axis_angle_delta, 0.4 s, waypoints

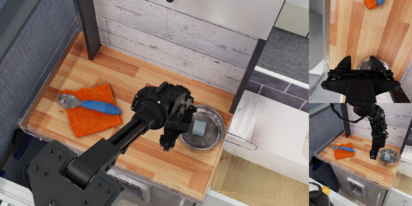R 283 -47 70, -1 0 -100, 97 24 -1, 40. Camera 15 -139 857, 36 17 -92, 42 -91 0

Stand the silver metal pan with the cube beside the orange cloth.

position: 0.4 -5.0 -0.4; rotation: 0.10 -0.36 -0.93 1.8; gripper: 4.0
